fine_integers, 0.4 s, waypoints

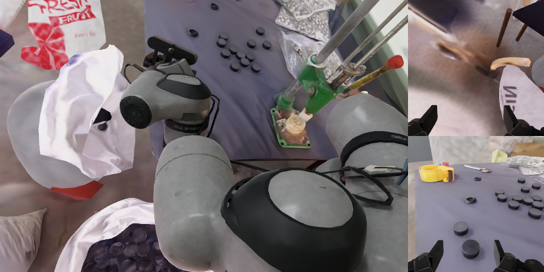R 523 -444 72, 53 -74 -42, -81 -59 2, 71. L 349 534 395, 47 0 -89, -1 -100 0, 89. Camera 84 5 690, 26 -50 -82, -56 -77 29
52327,-44371,7161,20479,-10256,13049,7115,34909,53376,39479,-30500,216,-7526,8920

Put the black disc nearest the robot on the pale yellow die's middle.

54587,-47859,1321,20514,-10488,12931,6015,34909,53375,39481,-30500,216,-7527,8920
